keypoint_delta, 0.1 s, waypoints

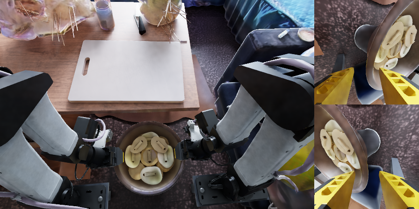R 129 649 117, -39 92 -3, 92 40 5, 51. L -142 651 96, 39 92 3, 91 -39 9, 52. Camera 983, 3 89 45, 100 -4 0

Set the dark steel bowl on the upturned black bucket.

R512467503492494500498501505 L488466502511493503505501507
